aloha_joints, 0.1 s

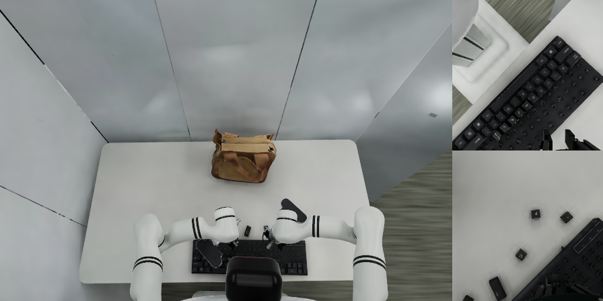R joints 63 93 -151 -92 -113 -73 -56, 257 -106 55, 1 -1 -100, -68 -73 0, 14. L joints -58 -107 133 90 124 93 -31, 253 65 76, 0 -1 -100, 72 69 -1, 25. Camera 67 53 1246, 43 2 -90, 2 -100 -1
[-1.012, -1.870, 2.322, 1.566, 2.169, 1.624, -0.534, 0.41, 1.096, 1.629, -2.643, -1.605, -1.976, -1.279, -0.980, 0.22]

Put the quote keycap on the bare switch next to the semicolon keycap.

[-0.903, -1.780, 2.227, 1.525, 2.182, 1.622, -0.700, 0.42, 1.101, 1.763, -2.604, -1.644, -2.063, -1.377, -0.444, 0.00]
